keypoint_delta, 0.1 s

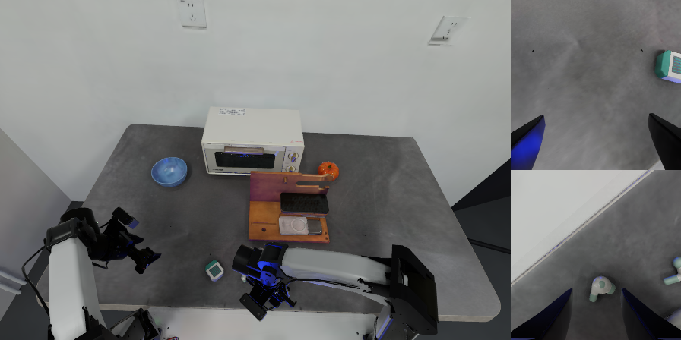R 57 768 192, 1 100 1, -76 0 65, 35. L -274 677 274, 41 84 35, 80 -14 -59, 77. Camera 812, 2 77 64, 100 -3 0

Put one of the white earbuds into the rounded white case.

R499511503492501501504500501 L500500500503499497496500503
